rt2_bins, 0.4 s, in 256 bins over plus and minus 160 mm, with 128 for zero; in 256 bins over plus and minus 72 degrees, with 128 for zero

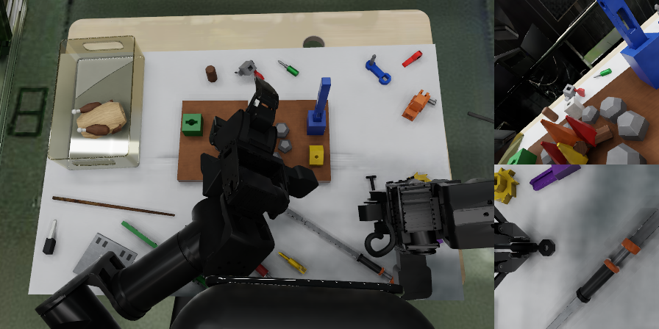R 295 -186 16, 27 4 -96, -12 99 0, 11. L 471 67 128, 91 14 -39, -38 66 -65, 105. Camera 137 8 821, 29 6 -96, 1 -100 -6

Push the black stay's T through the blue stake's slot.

0 128 129 135 129 129 127 255 133 126 130 124 128 121 0
